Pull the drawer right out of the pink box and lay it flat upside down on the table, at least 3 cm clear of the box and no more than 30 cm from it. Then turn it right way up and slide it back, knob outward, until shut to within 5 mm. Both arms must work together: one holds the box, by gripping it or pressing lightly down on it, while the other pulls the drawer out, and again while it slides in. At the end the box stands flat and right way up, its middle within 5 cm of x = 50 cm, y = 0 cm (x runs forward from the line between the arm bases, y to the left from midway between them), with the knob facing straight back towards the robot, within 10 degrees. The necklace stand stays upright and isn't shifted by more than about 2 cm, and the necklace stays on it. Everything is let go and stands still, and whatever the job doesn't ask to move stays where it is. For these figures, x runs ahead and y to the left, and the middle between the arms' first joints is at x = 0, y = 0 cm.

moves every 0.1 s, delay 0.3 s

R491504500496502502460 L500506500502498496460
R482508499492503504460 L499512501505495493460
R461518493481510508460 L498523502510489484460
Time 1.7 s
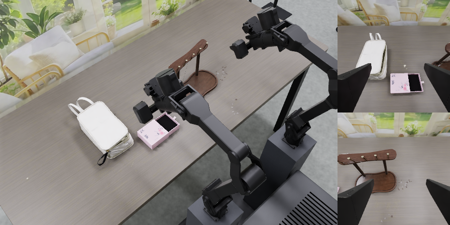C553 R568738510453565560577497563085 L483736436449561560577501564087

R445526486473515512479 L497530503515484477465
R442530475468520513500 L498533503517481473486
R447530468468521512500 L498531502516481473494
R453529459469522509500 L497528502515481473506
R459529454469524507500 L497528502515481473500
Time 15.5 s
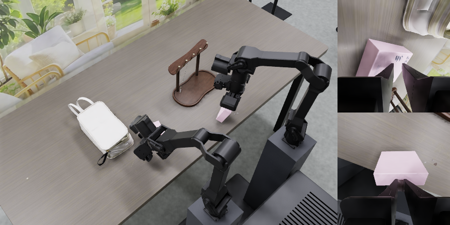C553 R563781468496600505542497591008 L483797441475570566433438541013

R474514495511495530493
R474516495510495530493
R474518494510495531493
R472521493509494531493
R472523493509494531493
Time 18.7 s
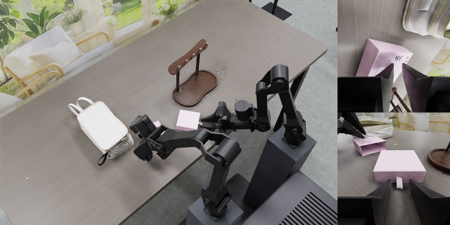C553 R534804461408533521523500597029 L483797441475570566433438541013

R500500500500500500493
R502493501500501499493
R504486502499501498493
R512478505497503490493
R515480505497504489493
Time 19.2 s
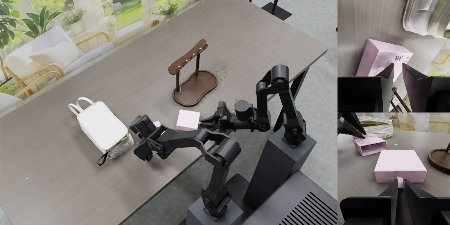C553 R534803460408533521523500597008 L483797441475570566433438541013

R523474506495506482493
R526468507493507476493
R531473507490507468493
R527477506490506469493
R525480505489506470493
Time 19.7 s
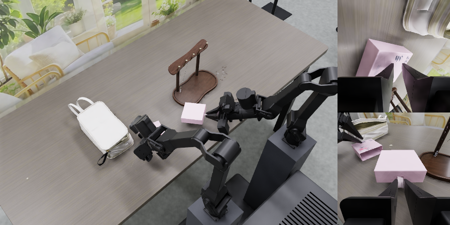C553 R541791463418552524529500596008 L483797441475570566433438541013

R525486505488506470493
R525489505488506469493
R524492506487506469493
R524493505487506470493
R525496506486506470493
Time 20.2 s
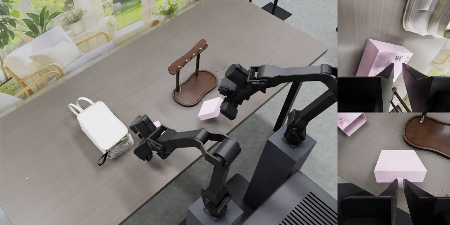C553 R555782466461590518539499592008 L483797441475570566433438541013

R526498507486506471493
R523502508488507476493
R520505509490506481493
R514506507493504487493
R510505505496503492493
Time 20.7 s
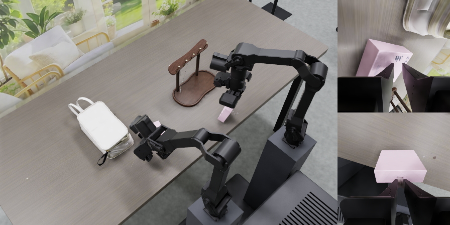C553 R567780469512599497548497587008 L483797441475570566433438541013

R504505502497502495493
R501506501497501495493
R500504500498500497493
hold
hold
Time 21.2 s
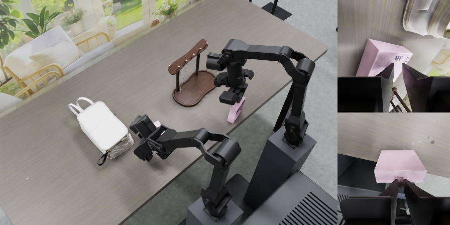C553 R572783472528595486553497585008 L483797441475570566433438541013

hold
R500501500500500500521
R500500500500500500521
R499498500504494508519
R499496501508487516500
R498491502511469522500
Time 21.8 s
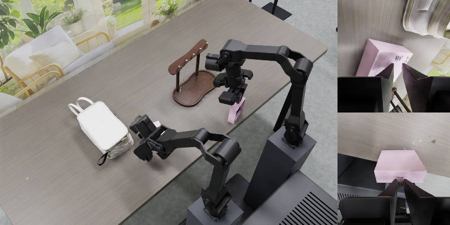C553 R572783472530594485553497585020 L483797441475570566433438541013

R498488502513455523500
R499488502514447519500
R499491501515446514500
R499495501518446509500
R499499501520446507500
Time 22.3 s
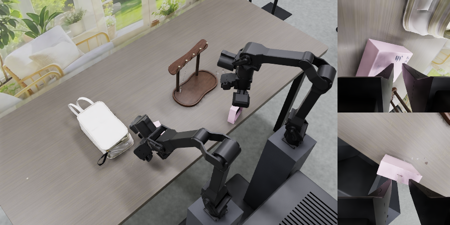C553 R572779472501600507509493599028 L483797441475570566433438541013

R499500501523447505500
R499500501525448503500
R498500500528449501500
R499500501530451500500
R499500501533453499500
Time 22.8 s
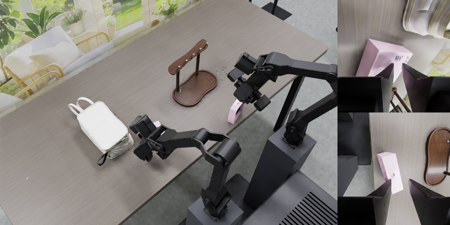C553 R572778472470592526430460560028 L483797441475570566433438541013

R499500501536455498500
R498504500540457497500
R499508500542459497500
R500510501540467498500
R500510501537474500500
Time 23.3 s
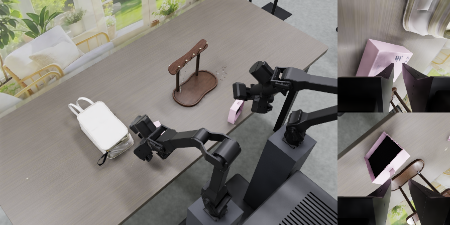C553 R571778473443574537418455464028 L483797441475570566433438541013

R499506500527484502500
R499503500518491503500
R500503500507497502500
R500507500
R500505500
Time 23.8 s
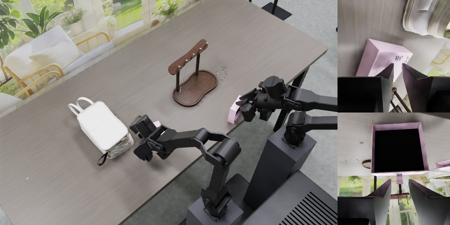C553 R571782473425550543448495415028 L483797441475570566433438541013

hold
hold
hold
R501498500
R501497500
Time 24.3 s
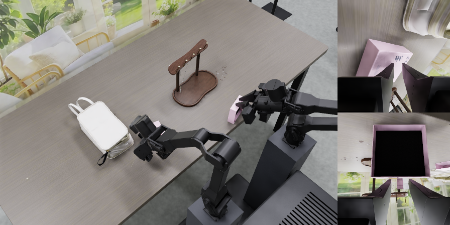C553 R571784473424547544449498414028 L483797441475570566433438541013

hold
hold
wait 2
R500500500501500500473
R500500500500500500473
R500500500500500500487
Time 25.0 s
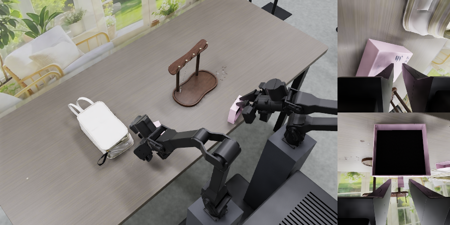C553 R571783473424547544449498414028 L483797441475570566433438541013

R500500500500500501493
R496494499497501501493
R491489498493502501493
R480484497479507503493
R472486495468511504493
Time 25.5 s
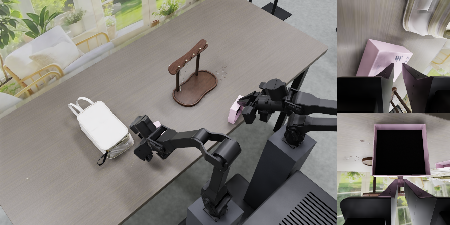C553 R571782473423547544449497414008 L483797441475570566433438541013

R471490494463515504493
R475497495464517503493
R478502496465520502493
R479505497466521501493
R480507496467522500493
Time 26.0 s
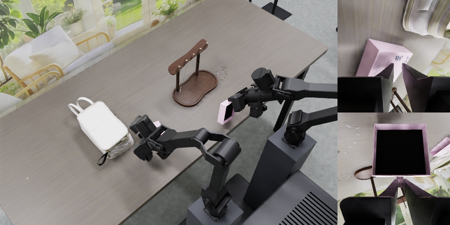C553 R560777471427560533437460434008 L483797441475570566433438541013

R480509496467523499493
R480511496469525497493
R480513496470526496493
R479514495471527495493
R479515495471527495493
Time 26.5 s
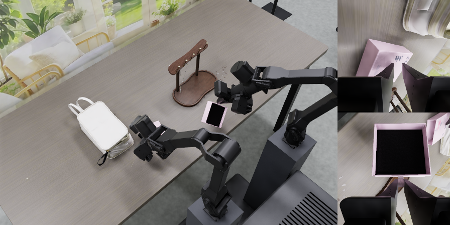C553 R550780469438576519422438494008 L483797441475570566433438541013

R477517495473528493493
R475519494473529492493
R471521492475530491493
R468522491476530490493
R469520491481525490493
